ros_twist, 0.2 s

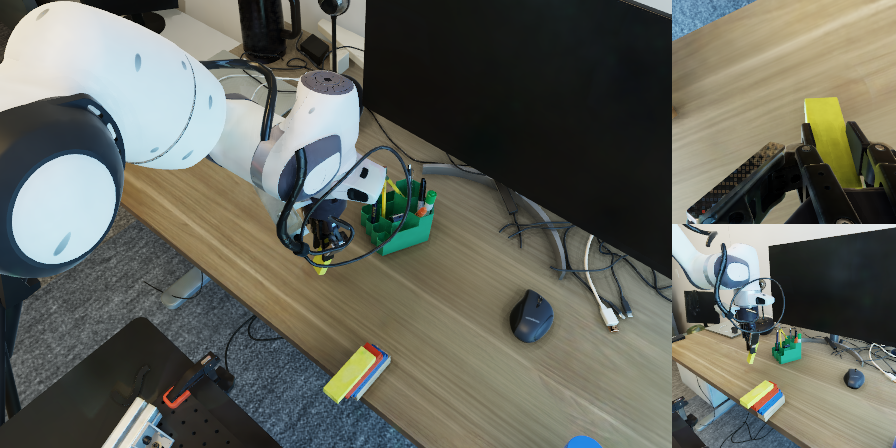R 601 125 118, -4 -1 -100, 33 94 -2, 29. Camera 204 -279 887, 46 43 -78, 69 -73 0

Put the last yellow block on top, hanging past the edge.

twist: {linear: {x: -0.082, y: -0.109, z: 0.033}, angular: {x: 0.20, y: 0.75, z: 0.24}}
gripper: {position: 0.012}
